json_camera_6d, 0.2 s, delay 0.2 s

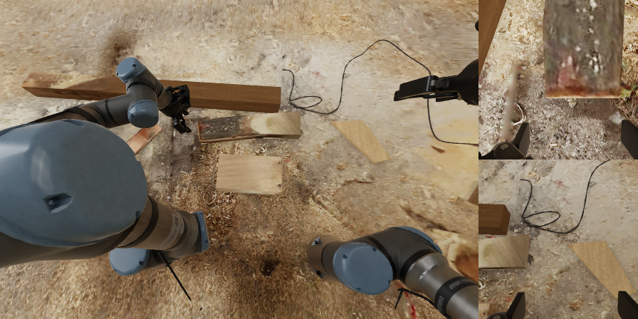R 397 -141 409, 5 -13 99, 100 4 -4, 88. L -220 -158 792, 28 30 91, 21 91 -37, 87. Camera 769, -2 -37 -93
{"right": {"position": [0.397, -0.141, 0.409], "rotation": [0.037, -0.990, -0.136, 0.998, 0.043, -0.045], "gripper": 0.088}, "left": {"position": [-0.220, -0.158, 0.792], "rotation": [0.937, -0.291, -0.191, 0.207, 0.907, -0.366], "gripper": 0.087}}

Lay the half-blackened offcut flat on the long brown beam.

{"right": {"position": [0.397, -0.141, 0.409], "rotation": [0.037, -0.990, -0.136, 0.998, 0.043, -0.045], "gripper": 0.088}, "left": {"position": [-0.218, -0.157, 0.796], "rotation": [0.940, -0.279, -0.196, 0.192, 0.909, -0.371], "gripper": 0.087}}
